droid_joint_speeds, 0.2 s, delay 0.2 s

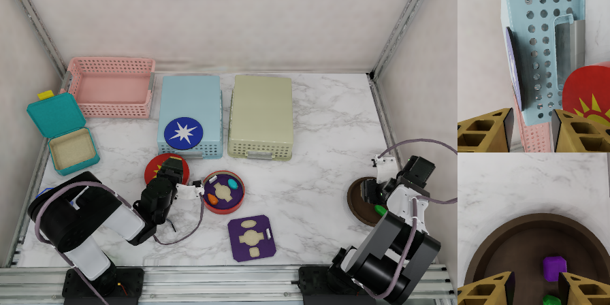R joints -37 70 33 -26 -15 -37, 241 -441 68, 50 -8 -86, 0 -100 10, 35. L joints -41 96 13 64 -29 86, 314 129 88, 94 -20 -29, -26 13 -96, 30. Camera -170 -2 969, 51 -2 -86, -1 -100 1

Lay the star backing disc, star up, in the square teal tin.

[0.00, 0.00, 0.00, 0.00, 0.00, 0.00, 0.63, 0.00, 0.00, 0.01, -0.01, -0.01, 0.00, 0.68]
